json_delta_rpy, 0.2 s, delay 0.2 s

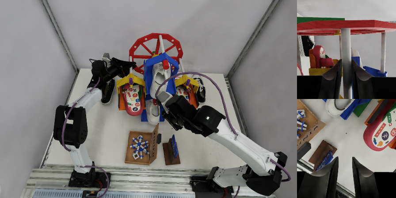R 223 -89 269, 58 26 -77, 68 -68 28, 24. L 516 120 313, 74 -68 3, -3 1 100, 14. Camera -127 33 931, 57 0 -82, 3 -100 3

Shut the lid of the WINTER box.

{"right": {"position": {"x": -16.7, "y": 1.9, "z": -20.2}, "rotation": {"roll": -0.3, "pitch": 3.4, "yaw": 7.5}, "grip": 0.28}, "left": {"position": {"x": 0.0, "y": 1.3, "z": 4.8}, "rotation": {"roll": -0.7, "pitch": -0.4, "yaw": 0.3}, "grip": 0.00}}
